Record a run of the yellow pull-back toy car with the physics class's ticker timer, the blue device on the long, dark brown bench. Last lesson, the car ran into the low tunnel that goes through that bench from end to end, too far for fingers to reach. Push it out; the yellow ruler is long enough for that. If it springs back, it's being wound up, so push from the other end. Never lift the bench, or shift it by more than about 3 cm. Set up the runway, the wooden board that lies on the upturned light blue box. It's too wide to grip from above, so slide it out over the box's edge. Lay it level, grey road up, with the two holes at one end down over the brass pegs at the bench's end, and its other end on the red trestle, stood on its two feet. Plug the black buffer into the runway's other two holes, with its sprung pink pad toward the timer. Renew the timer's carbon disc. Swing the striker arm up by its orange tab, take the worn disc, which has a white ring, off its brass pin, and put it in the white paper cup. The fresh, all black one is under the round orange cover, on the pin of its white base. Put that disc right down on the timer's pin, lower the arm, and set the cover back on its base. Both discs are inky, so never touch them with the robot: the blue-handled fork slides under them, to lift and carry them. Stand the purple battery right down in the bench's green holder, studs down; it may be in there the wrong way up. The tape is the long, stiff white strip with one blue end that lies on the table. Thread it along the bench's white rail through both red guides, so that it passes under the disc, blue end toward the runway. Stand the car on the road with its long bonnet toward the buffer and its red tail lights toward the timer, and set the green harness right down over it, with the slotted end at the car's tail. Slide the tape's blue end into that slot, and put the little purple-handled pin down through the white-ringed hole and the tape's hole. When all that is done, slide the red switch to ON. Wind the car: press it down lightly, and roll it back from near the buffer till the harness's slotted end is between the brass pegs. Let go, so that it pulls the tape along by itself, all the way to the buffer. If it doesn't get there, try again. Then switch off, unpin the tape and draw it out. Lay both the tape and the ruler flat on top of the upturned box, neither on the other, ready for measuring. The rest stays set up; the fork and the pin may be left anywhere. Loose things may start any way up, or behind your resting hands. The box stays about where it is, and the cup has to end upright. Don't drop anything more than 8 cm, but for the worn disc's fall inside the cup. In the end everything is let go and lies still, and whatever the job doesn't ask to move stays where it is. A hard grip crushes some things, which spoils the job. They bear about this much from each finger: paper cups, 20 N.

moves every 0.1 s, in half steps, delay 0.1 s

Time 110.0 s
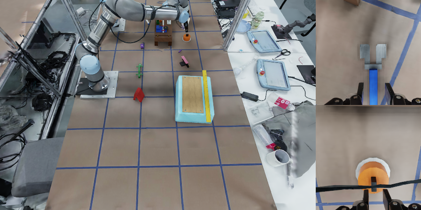C561 R562729560526597500498500600024 L561737637499600500465500594034

R476442502506520502537
R464406505508528504537
R446372507512544508526
R430348509514556510513
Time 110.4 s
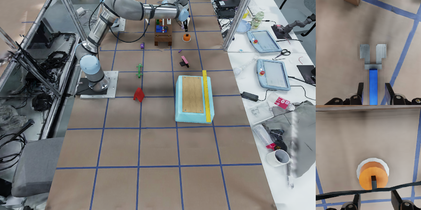C561 R560724560525597500505499600054 L561737637499600500465500594034

R412348511516570512500
R398358511518582514500
R382386514518594516500
R372412514518604516500
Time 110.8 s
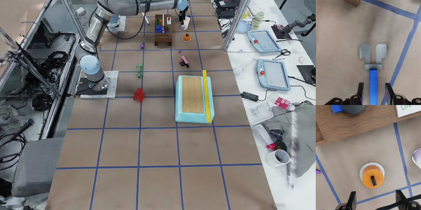C561 R551707561520598500532493595060 L561737637499600500465500594034

R364434514518612518500
R358452512516616520500
R354464512514620520500
R352474512510620520500
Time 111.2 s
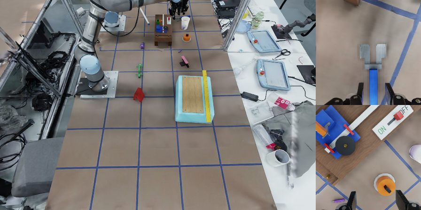C561 R535699562513599500570491570060 L561737637499600500465500594034

R358486510508616518500
R364496510506612518500
R384504508504596514500
R400510507502582512500
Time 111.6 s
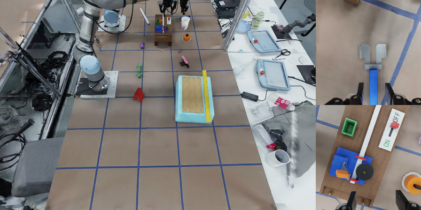C561 R519697564505600500596495529060 L561737637499600500465500594034

R428508505500558510500
R450506505500538506500
R470502502500522504500
R482500502500512502500
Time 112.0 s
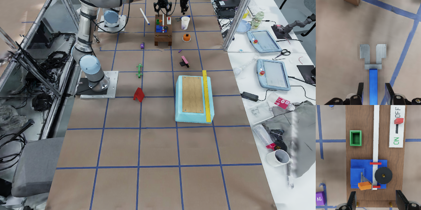C561 R509699564500600500600500501060 L561737637499600500465500594034

R490498502
R494496502
R496496502
R498496502
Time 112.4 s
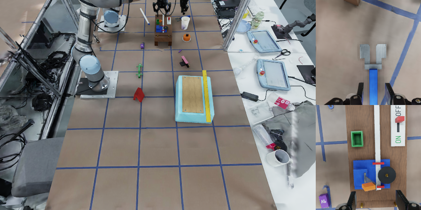C561 R508699564500600500600500498060 L561737637499600500465500594034

R498496500
hold
hold
hold
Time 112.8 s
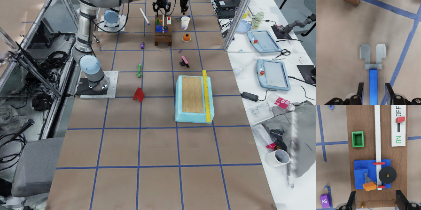C561 R508699564500600500600500497060 L561737637499600500465500594034

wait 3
R502506500
R502508500
R504520500
R506528500
R510540498
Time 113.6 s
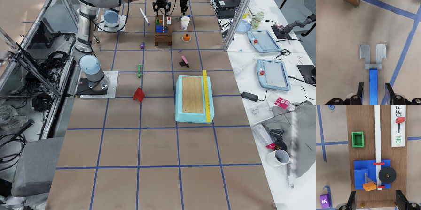C561 R508699564500600500600500498060 L561737637499600500465500594034

R514548498
R520546498
R526544498
R534536498
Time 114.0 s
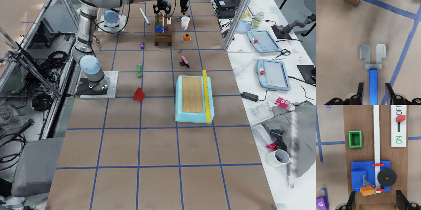C561 R509703564500600500600500498060 L561737637499600500465500594034

R540528497
R546524497
R548520499
R548522499
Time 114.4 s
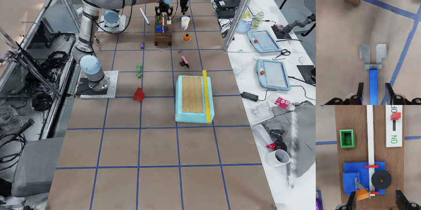C561 R513707564500600500600500498060 L561737637499600500465500594034

R546524499
R544528497
R542532497
R538534497
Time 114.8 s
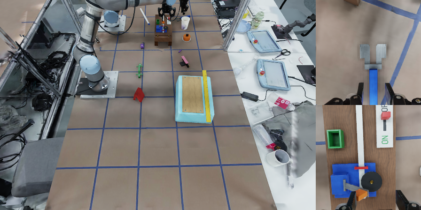C561 R518709564500600500600500498060 L561737637499600500465500594034

R534534500
R528532500
R524530500
R518526500
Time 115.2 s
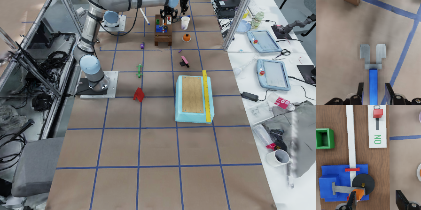C561 R522713564500600500600500498060 L561737637499600500465500594034

R514522500
R510518500
R508514500
R506510498
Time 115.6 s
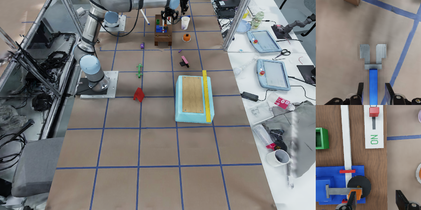C561 R524715564500600500600500498060 L561737637499600500465500594034

R504508498
R504506498
R502506500
R502504500
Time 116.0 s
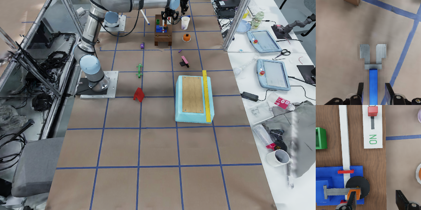C561 R524716564500600500600500498060 L561737637499600500465500594034

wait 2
R500494500
R500488500
R498470500
R498450500
R498436500
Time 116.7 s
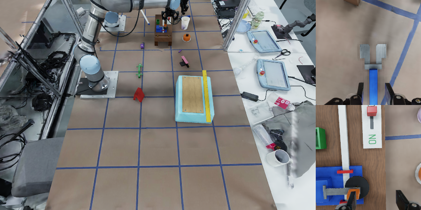C561 R525715564500600500600500498061 L561737637499600500465500594034

R498424500
R500430500
R498440500
R498458500
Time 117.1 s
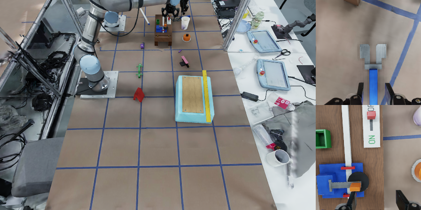C561 R525708564499600500600501498061 L561737637499600500465500594034

R498470500
R498480500
R498486502
R498490502
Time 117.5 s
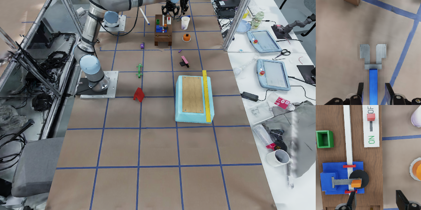C561 R525705564499600500600501498061 L561737637499600500465500594034

R498490502
R498492502
R498494500
hold
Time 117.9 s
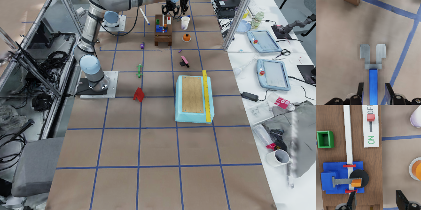C561 R525704564500600500600500497061 L561737637499600500465500594034

hold
hold
hold
hold
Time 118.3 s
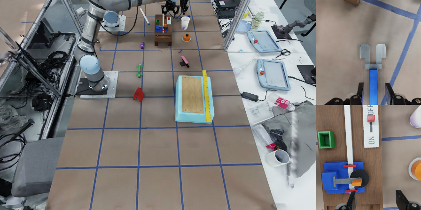C561 R524703564500600500600500497061 L561737637499600500465500594034

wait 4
R498502488500504500527 L494490494500496498511
R494504474500508500527 L488478488498494498511
R483506440498518502527 L470450472494486498511
R473508408496530502527 L457424459492482496511
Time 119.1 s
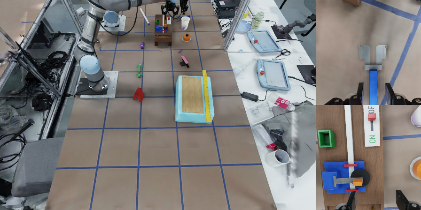C561 R524704563500600500600500496066 L560736637500600500464500593040

R458512369496542504517 L435390437488472496500
R446516335494554504500 L419364421484466496500
R437520309494562506500 L403356405480460496500
R431522295492568506500 L390356396478456496500
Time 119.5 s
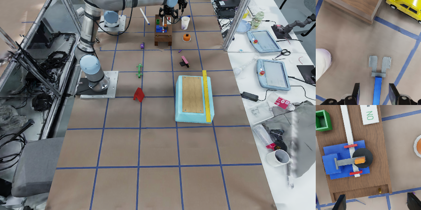C561 R520706549498600498598502481088 L554724630502600495455505589046

R427524285492570506500 L374380382474450498500
R423524283492572506500 L364402372472446500500
R423524281492572508500 L350434360470442502500
R421524281494574508500 L342460350466438506500
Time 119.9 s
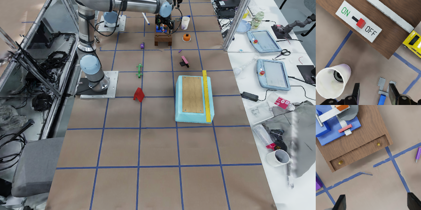C561 R511708524494600496589503454088 L540709617505599486438514577046

R421524281494574508500 L334480344464436509500
R419526281494574508500 L330490342462434511500
R419526283494574508500 L328496341462436515500
R417526283494574508500 L326498341462436517500
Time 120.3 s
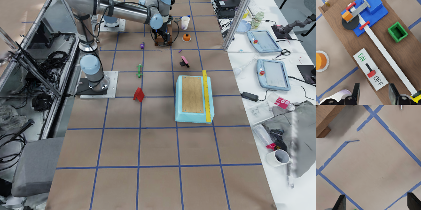C561 R502711497490599496571504429088 L520705599507596473420522556046

R417526285494574508500 L326500343462438521500
R417526285494576508500 L326502345462438523500
R417526285494576510500 L332518350462442525500
R417526285494576510500 L338534356462444525500
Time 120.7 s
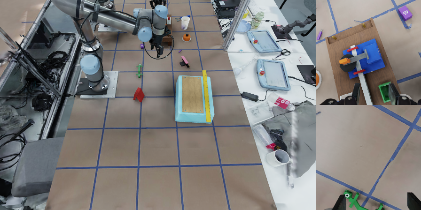C561 R492714471485599497546504411088 L500705580509591460407521529046

R417526285494576510500 L348568366464450525500
R417524285494576510500 L358596376468454524500
R417524285496576510500 L368624386470460524500
R417524285496578510500 L376642394472464524500
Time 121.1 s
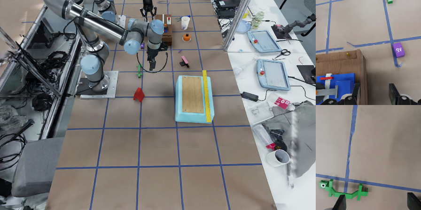C561 R483717445481598500516503401088 L482712563510586449401514505046

R419524291496576510500 L391636408476470522500
R421524299496574510500 L403626421478474520500
R431520325498564510500 L425596441484480516500
R442518351498554508500 L445570457488486512500
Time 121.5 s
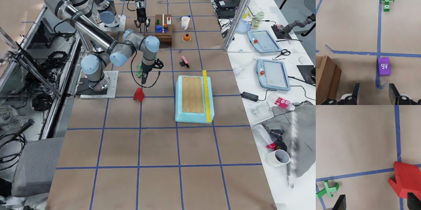C561 R474720419478597505484502401088 L469729552509581442401505491046

R456512393498540506500 L466544473492492508500
R469510426500526506500 L480524484496496504500
R481506456500516504500 L488512490
R490504476500508502500 L494506496
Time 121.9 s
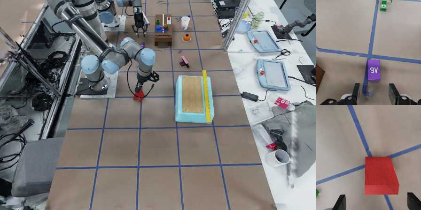C561 R468722405476597509466500406088 L464735548509579439401500486046

R496502486 L496502498
R498500492
R500500496
hold
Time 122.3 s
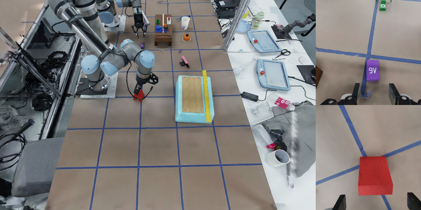C561 R467722403476597509464500407088 L463736548509579439401500486046

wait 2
L502504496
L502508494
L504520486
L504532480
L506544470
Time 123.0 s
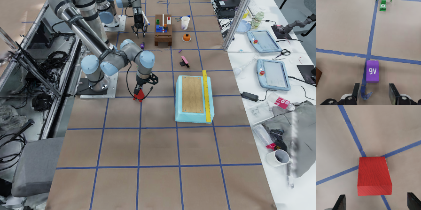C561 R467722403476597509464500407088 L463737547509579439401500486046

L505554464500502502500
L505556462
L505554464
L506544470
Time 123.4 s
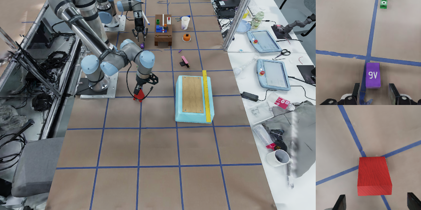C561 R467722403476597509464500407088 L464742543508579439401500487046

L504536476
L504524484
L502516490
L502510494
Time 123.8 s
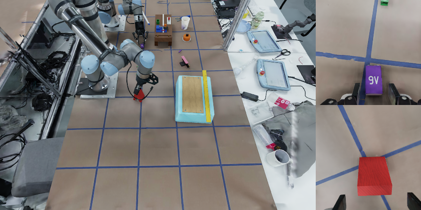C561 R467722403476597509464500407088 L464747540508579439401499487046

L502506498
L502504500500500500460
L502502500500500498460
L502502500500500498460
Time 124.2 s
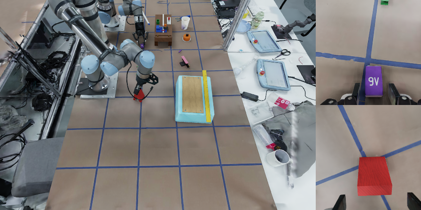C561 R467722403476597509464500407088 L464748539508579439401499487045

hold
L500500500500500500471
L498500500500500500474
L498500500500500502474
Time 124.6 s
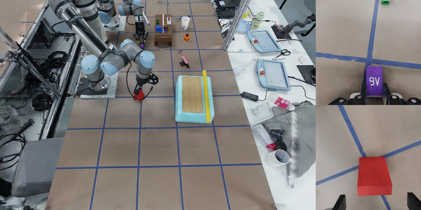C561 R467722403476597509464500407088 L464748539508579439401500487026

L498500500500500502474
L498494500
L498490500
L500472502
L504456504502498502490
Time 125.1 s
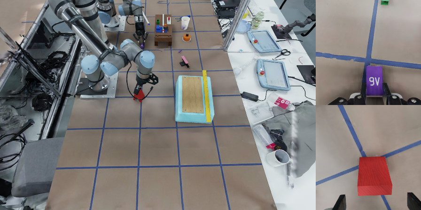C561 R467722403476597509464500407088 L464747539508579439401499487026

L508430508504496508490
L512410512506492512490
L518388522508486522490
L524370528510480530490
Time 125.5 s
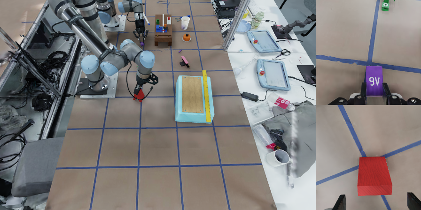C561 R467722403476597509464500407088 L465740540506580440401497485026

L529352536515474538490
L533338544519468544490
L539340551525462554490
L541348559529458560490
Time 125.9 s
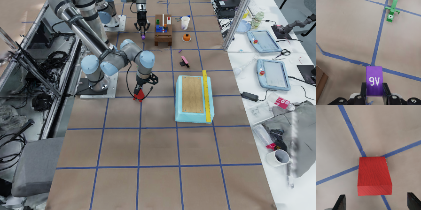C561 R467722403476597509464500407088 L469724544500584445405484475026

L547376569535452567490
L551402577541448573490
L557432587547444579490
L561452593553442583490
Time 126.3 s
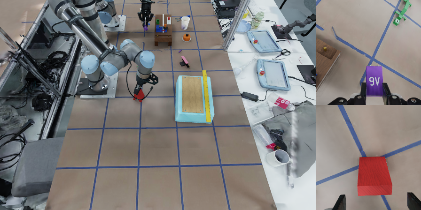C561 R467722403476597509464500407088 L474709551486588456419464454026

L565464597559440583490
L567468601565440583490
L572472603571442583490
L574472605575446581490
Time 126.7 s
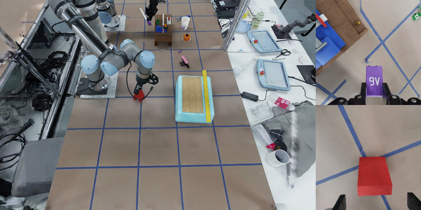C561 R467722403476597509464500407088 L482704563464588471448454428026

L578488605579450579490
L580502607583454577490
L575522599581460569490
L573538593577466561490
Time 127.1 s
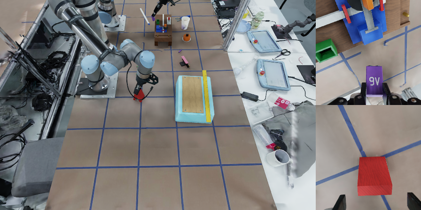C561 R467722403476597509464500407088 L491703575440579487480469407026

L559542575563476549490
L549542559549482537490
L533530540532490526490
L520518524518494514490
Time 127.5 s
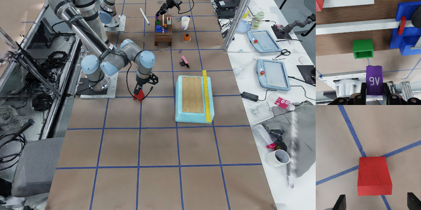C561 R467722403476597509464500407088 L499707585424565500495494400026

L510510514510496508490
L504504506504498504490
L502502504
hold
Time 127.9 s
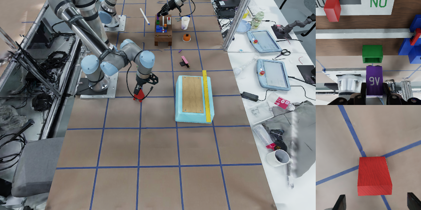C561 R467722403476597509464500407088 L500709587421562502497499400026

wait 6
L500502498
L500506498
L500508500
L498514500
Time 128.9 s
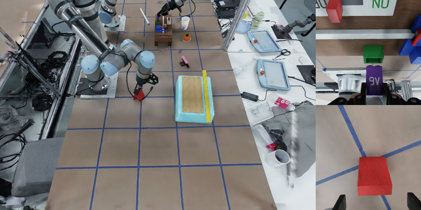C561 R467722403476597509464500407088 L500709587421561502497499400026

L498518500502500500490
L498522500
L498524500
L498526500
